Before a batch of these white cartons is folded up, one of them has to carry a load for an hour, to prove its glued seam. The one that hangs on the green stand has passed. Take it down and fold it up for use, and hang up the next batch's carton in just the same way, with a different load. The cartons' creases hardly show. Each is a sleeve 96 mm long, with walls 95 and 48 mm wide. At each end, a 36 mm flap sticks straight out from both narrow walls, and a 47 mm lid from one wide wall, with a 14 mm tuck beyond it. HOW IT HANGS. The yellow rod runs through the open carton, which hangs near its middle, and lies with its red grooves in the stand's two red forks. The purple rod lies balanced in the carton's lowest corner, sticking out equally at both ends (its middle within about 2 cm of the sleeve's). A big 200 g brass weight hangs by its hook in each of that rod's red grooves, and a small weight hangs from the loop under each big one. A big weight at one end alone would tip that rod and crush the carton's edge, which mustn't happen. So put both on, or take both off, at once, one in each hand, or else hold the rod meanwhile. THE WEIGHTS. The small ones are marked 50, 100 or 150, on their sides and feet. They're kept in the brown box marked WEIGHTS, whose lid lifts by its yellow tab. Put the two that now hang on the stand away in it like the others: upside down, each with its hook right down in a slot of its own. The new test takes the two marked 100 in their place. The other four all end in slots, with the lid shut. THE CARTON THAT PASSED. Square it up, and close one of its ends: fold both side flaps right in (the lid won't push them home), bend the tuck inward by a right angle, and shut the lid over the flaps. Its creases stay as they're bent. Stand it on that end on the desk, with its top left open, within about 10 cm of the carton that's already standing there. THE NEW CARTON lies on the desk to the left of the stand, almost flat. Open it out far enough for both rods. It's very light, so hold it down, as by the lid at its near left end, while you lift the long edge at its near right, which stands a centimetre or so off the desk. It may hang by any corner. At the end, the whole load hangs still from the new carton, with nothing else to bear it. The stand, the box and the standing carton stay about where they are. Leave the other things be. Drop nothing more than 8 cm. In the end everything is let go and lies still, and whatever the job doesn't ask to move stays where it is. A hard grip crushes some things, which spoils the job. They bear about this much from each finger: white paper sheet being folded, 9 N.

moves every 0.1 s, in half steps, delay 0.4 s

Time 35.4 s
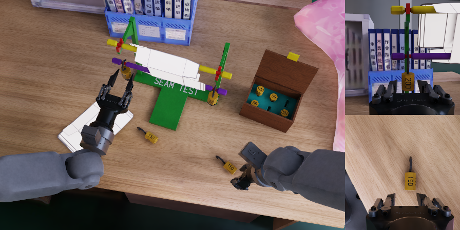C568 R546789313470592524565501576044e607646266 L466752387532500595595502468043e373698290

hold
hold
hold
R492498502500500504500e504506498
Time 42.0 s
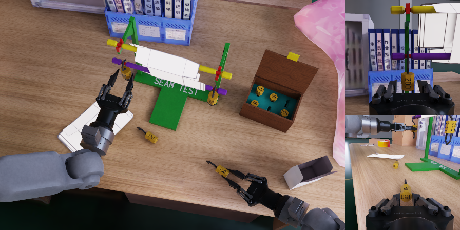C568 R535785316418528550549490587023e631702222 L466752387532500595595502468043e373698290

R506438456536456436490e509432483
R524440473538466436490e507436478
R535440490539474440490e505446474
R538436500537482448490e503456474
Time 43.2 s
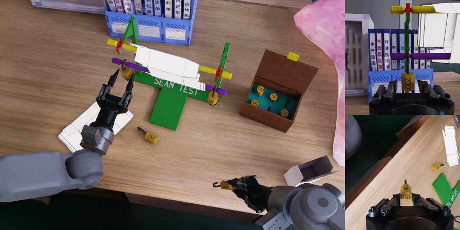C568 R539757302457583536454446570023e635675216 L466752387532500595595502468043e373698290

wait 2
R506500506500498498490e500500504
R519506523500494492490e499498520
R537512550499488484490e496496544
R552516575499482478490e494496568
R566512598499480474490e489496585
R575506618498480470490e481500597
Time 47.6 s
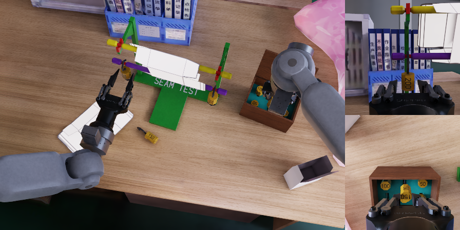C568 R577768368509598518409501541023e609686274 L466752387532500595595502468043e373698290

R502516496e494470506
R504508500
R502508500
R500512498
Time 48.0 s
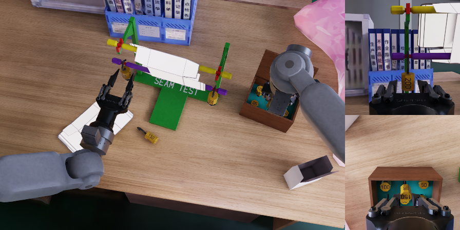C568 R577771368509598518409501541023e609684274 L466752387532500595595502468043e373698290

R502514498
R502516496e494488506
R500514496e494484506
R504510498
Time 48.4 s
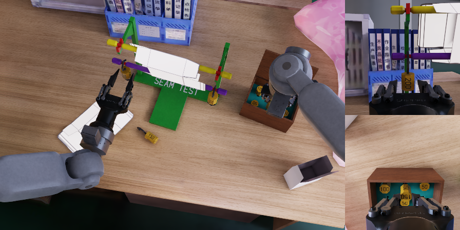C568 R577772368510598519409501541023e609681275 L466752387532500595595502468043e373698290

R500510500
R502510500
R500508498
R502506496
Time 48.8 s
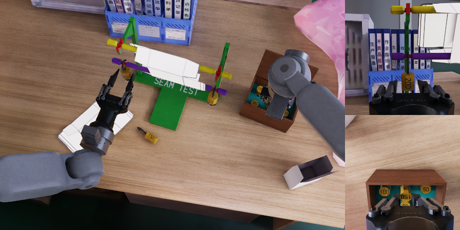C568 R577774368510598518409501541023e608680276 L466752387532500595595502468043e373698290

R500504496
R500504496
R502504498
R502504498
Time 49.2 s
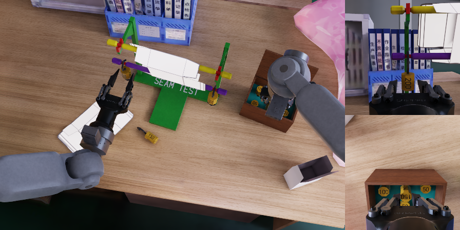C568 R577775368510598518409501541023e608680276 L466752387532500595595502468044e373698290

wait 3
R500500500500500500514
R500500500500500500506
hold
hold
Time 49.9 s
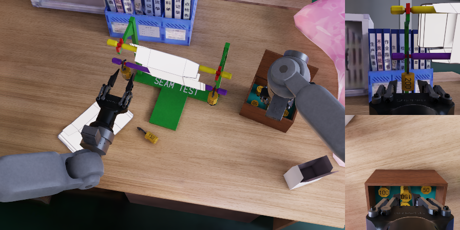C568 R577775368510598518409501541023e608680276 L466752387532500595595502468044e373698290

hold
hold
hold
hold
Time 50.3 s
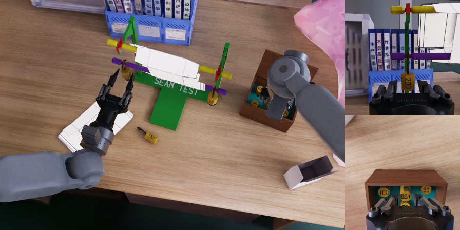C568 R577775368510598518409501541029e608679276 L466752387532500595595502468043e373698290

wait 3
R500486500e500492500
R500464500e502480498
R500454500e502476498
R502472502e502486498
R500492500
hold
hold
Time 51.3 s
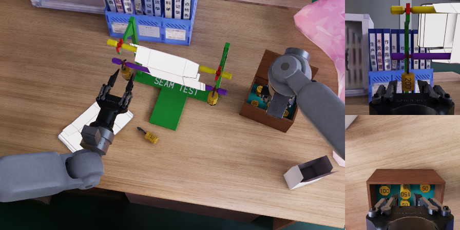C568 R577770368510598518409502541029e608678276 L466752387532500595595502468043e373698290

hold
R523502489498500496500e508496494
R562508470496502492500e521492479
R576508466496502492500e526492472
R545504481e515496483
R508500496
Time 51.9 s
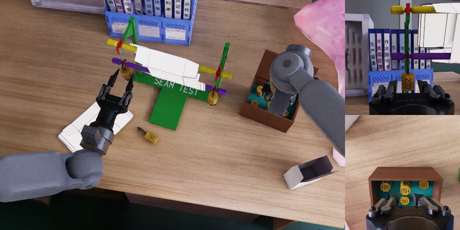C568 R578770367510598518409502541029e609676274 L466752387532500595595502468043e373698290

R496498500
hold
hold
hold
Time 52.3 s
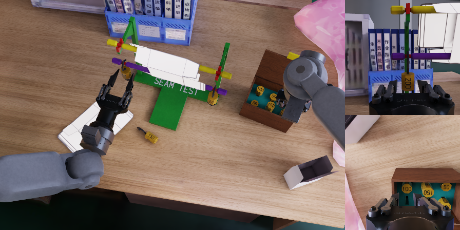C568 R588771363514598515409506542029e612675271 L466752387532500595595502468043e373698290

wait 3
R500506502
R500512502
R502514500
R500516498
R500510500e492490506
R500510500e492488508
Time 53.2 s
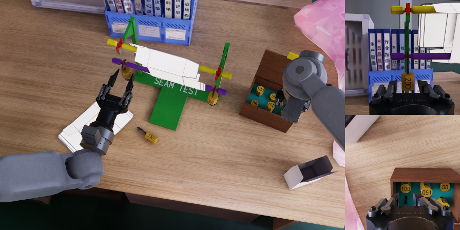C568 R588771363514598516409506541029e612675271 L466752387532500595595502468044e373698290

R502508502
R500510500
R500510500
R500514498
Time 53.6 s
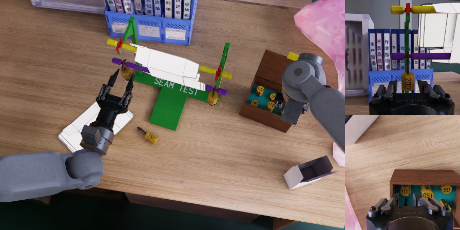C568 R588774363514598516409506541029e612675272 L466752387532500595595502468044e373698290

R500514500
R500510500e492490508
R500510500e490488509
R502506502
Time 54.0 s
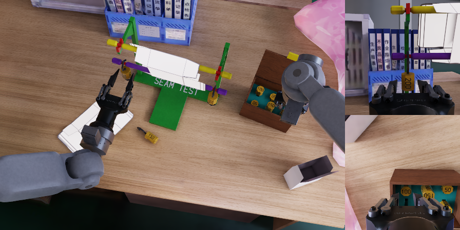C568 R588775363514598516409506541029e611675272 L466752387532500595595502468044e373698290

R500508502
R498508502
R498508500
R498506498
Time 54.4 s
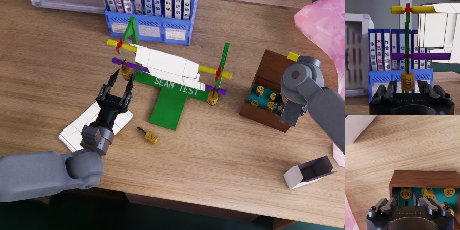C568 R588777363514598516409506541029e611674273 L466752387532500595595502468044e373698290

R500504500
hold
hold
R498504498
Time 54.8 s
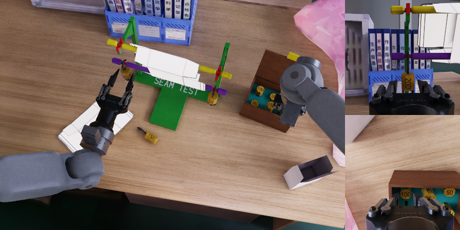C568 R588778363514598516409506541029e610674273 L466752387532500595595502468044e373698290

hold
R500502500498500500492
R500500500498500500492
R500500500500500500484
R500500498500500500485
R500500498500500500492
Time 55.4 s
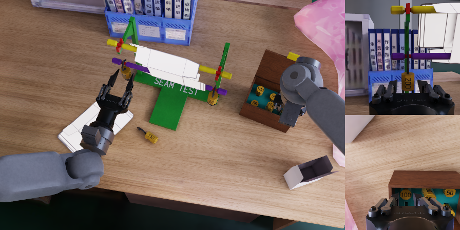C568 R588778363514598515409506541026e610674273 L466752387532500595595502468044e373698290

R500500498500500500492
R500500498500500500492
hold
hold
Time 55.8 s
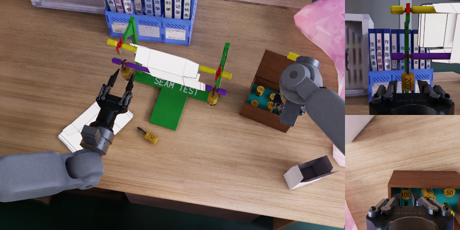C568 R588778363514598515409506541023e610674273 L466752387532500595595502468044e373698290

hold
R500472502e500486498
R496418504e502460494
R497398510e501452490
R499436512e502472494
R500482504
hold
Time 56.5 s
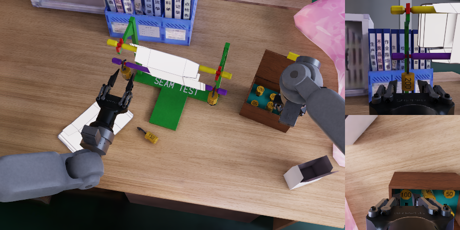C568 R587773362514598514409507541023e610672273 L466752387532500595595502468044e373698290

hold
hold
R492462502504500508490e511486483
R476392503515500523490e535462448
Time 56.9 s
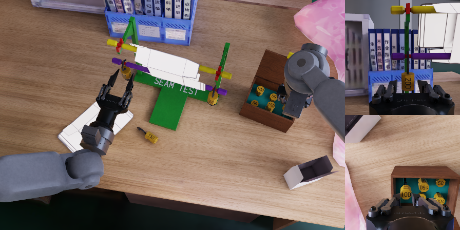C568 R587765363514598515409506541023e612666270 L466752387532500595595502468044e373698290

R472366508520498527490e540454436
R484416507513498515490e522474463
R492480500
R494500498
R498500500
hold
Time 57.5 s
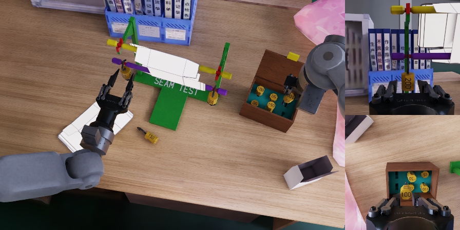C568 R584746364500597524409490541023e616662264 L466752387532500595595502468044e373698290

hold
R483516491498502508490e504508498
R444558461494506528490e517532487
R393604420485512553490e532562470
R355624382476522575490e543588449
R336610363471534588490e548600429
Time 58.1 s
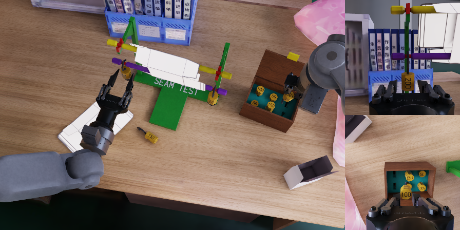C568 R582747363498597524410488541023e618664261 L466752387532500595595502468044e373698290

R344580361467548592490e547600407
R369548371465560590490e542590387
R410528393462570580490e535572376
R453520413462574566490e525552376
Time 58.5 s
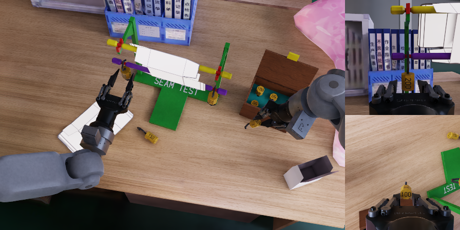C568 R554768343452586515434453559023e625677251 L466752387532500595595502468044e373698290

R488522427463572552490e517530383
R513526439466562538490e510512401
R519526451471546524490e504502428
R514516469483528511490e502498456
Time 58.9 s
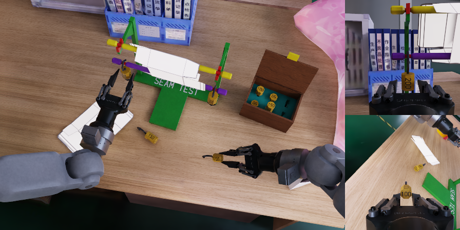C568 R534774323421552533504452588023e632691230 L466752387532500595595502468044e373698290

R503504486494510504490e501498482
R498498496
hold
hold
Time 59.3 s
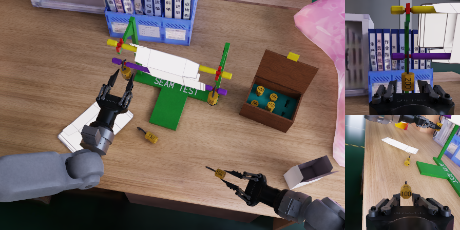C568 R537779314427546551544474586023e633694215 L466752387532500595595502468044e373698290

hold
R500504504498502508490e498508504
R505518518493508524490e495530512
R520540535490516539490e487558521
R539552546493524546490e481576517
R552556541494528540490e478574509
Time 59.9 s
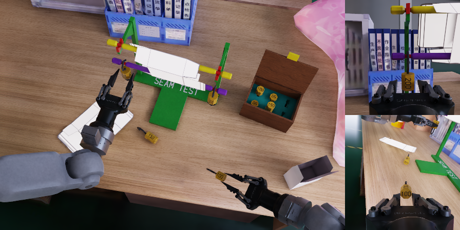C568 R537778314426543552546475586023e633696214 L466752387532500595595502468044e373698290

R544548526495522524490e482552501
R521526509499510510490e492524500
R502506502
hold
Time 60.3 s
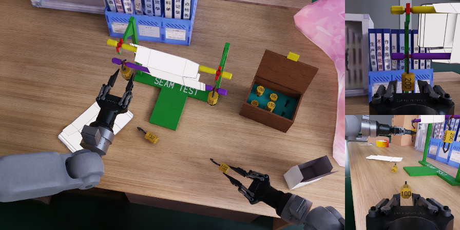C568 R543785322425522562563496578023e631705216 L466752387532500595595502468044e373698290

hold
hold
hold
hold
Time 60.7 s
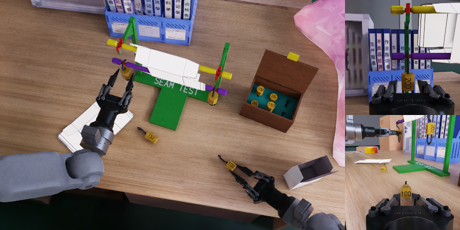C568 R546788323427519565566500575023e629710216 L466752387532500595595502468044e373698290

R500506500e498502504
R500518500e496508508
R500520502e497510510
R500512502e498506506
R502504502
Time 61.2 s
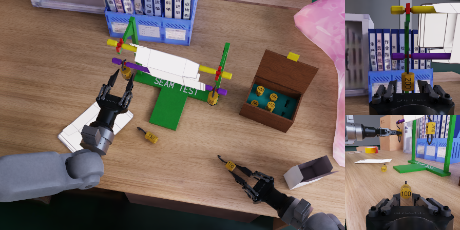C568 R545788323426519565566500575023e629710217 L466752387532500595595502468044e373698290

hold
hold
hold
R500500502500500498524
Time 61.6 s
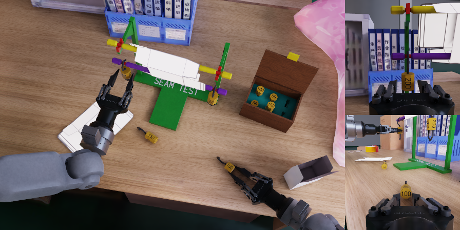C568 R545791323426519565566500575023e629712218 L466752387532500595595502468044e373698290

R500500500500500498524
R500500500500498500518
R500500498500498500505
hold
hold
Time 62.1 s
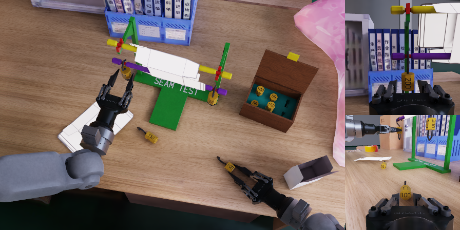C568 R545791323426519565566499575041e629712218 L466752387532500595595502468044e373698290

hold
hold
hold
hold
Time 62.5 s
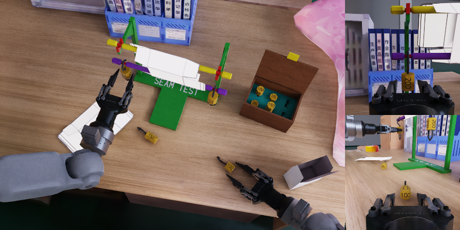C568 R545791323426519564566499575045e628712218 L466752387532500595595502468044e373698290

hold
R469442526509508518500e498506504
R424332566521524549500e493516514
R414306567521524557500e489520519
R443392525512508531500e493512512
R488476505502502506500
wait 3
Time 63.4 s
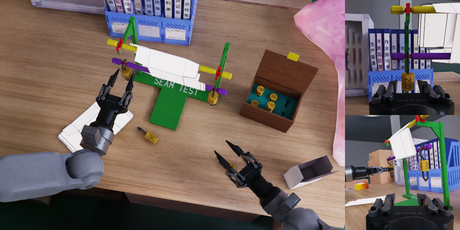C568 R533763333434491574573511567045e627714220 L466752387532500595595502468044e373698290

hold
R482516507496498498500e495508512
R431546520489490491500e481528547
R368576536487480483500e461548590
R328588540487476475500e441554622
R324588536490476469500e431544628
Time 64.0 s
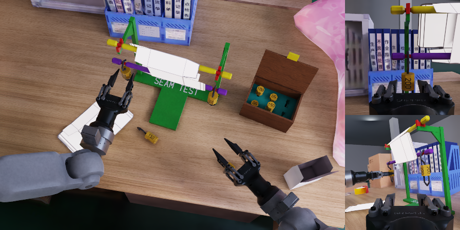C568 R533764334434493575574511567045e626716224 L466752387532500595595502468044e373698290

R349568527496478470500e434528612
R403542518499484478500e452514575
R461516510499494490500e480506531
R494504506
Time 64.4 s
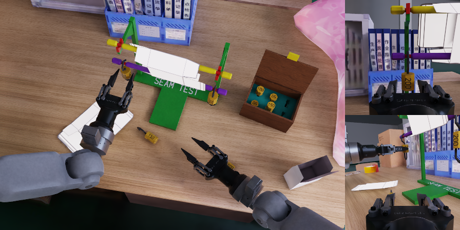C568 R502782340424513564565506576045e618723240 L466752387532500595595502468044e373698290

hold
hold
hold
hold
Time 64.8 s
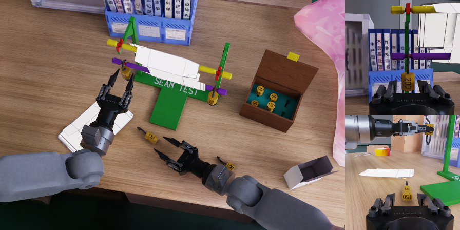C568 R490787343421521558560500580045e610726252 L466752387532500595595502468044e373698290

hold
R488508509e488510507
R471520524e469524520
R465524526500502500500e463526522
R481514515e479516513
R496506502
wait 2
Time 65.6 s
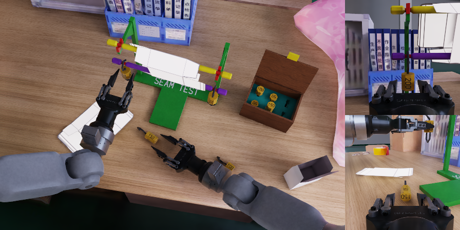C568 R486790347422520559560500580045e608728254 L466752387532500595595502468044e373698290

hold
R502502500500500500492
R502502500500500500492
R502502500500500500484
R500500500500500500484
R500500500500500500484
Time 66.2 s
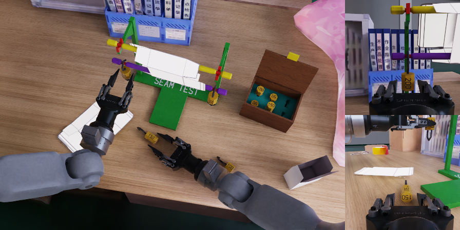C568 R485791347422521559560500580043e606729255 L466752387532500595595502468044e373698290

R500500500500500500484
R500500500500500500485
R500500500500500500492
R500500500500500500492
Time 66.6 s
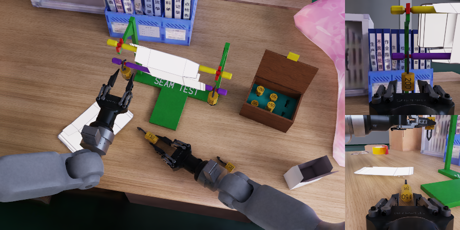C568 R485791347422521559561500580023e606729255 L466752387532500595595502468044e373698290

R500500500500500500492
hold
hold
hold
